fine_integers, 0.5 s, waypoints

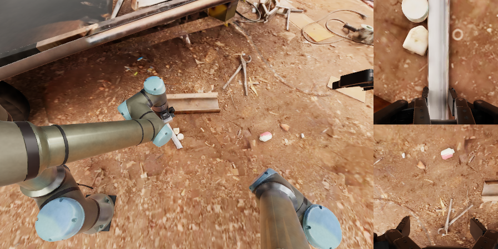R 371 -458 417, 46 1 -89, -1 100 1, 88. L 450 143 18, 2 2 -100, -53 85 1, 31. Camera 70 4 759, 44 1 -90, 2 -100 0
37056,-45826,41749,-59,26608,160,8759,44967,14292,1835,-8614,29912,212,3101

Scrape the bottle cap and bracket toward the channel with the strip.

37056,-45827,41752,-58,26608,160,8760,44892,12075,1849,-14839,27396,267,0
